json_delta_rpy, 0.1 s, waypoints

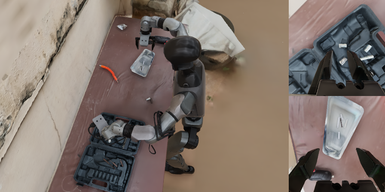R 256 -342 124, -2 17 -99, 100 5 -1, 81. L 357 229 59, 36 -32 -87, -68 -74 -1, 30. Camera 73 674 1119, 10 -55 -83, -98 -19 1

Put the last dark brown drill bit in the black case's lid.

{"right": {"position": {"x": 0.0, "y": -0.3, "z": -0.3}, "rotation": {"roll": 0.6, "pitch": 0.0, "yaw": 0.5}, "grip": 1.00}, "left": {"position": {"x": -2.7, "y": -3.2, "z": 8.9}, "rotation": {"roll": -1.2, "pitch": 0.1, "yaw": -0.3}, "grip": 0.36}}
